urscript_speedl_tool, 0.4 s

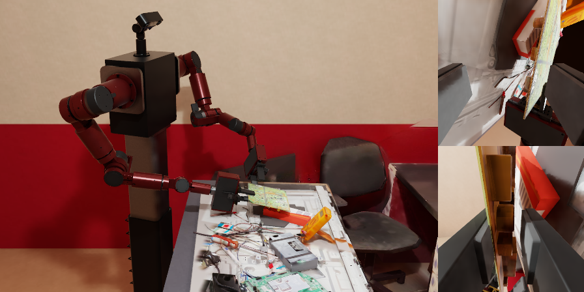R 125 807 1631, 97 21 8, -21 98 -2, 18. L 168 814 1782, 8 54 -84, 31 -81 -50, 60. Camera 911, 0 34 94, 100 0 0

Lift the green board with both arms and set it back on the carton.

speedl(in_tool([0.041, -0.008, 0.039, 0.00, 0.00, 0.00]), a=5) # right
rq_move(255) # right
speedl(in_tool([0.020, 0.006, -0.033, 0.00, 0.00, 0.00]), a=5) # left
rq_move(60) # left
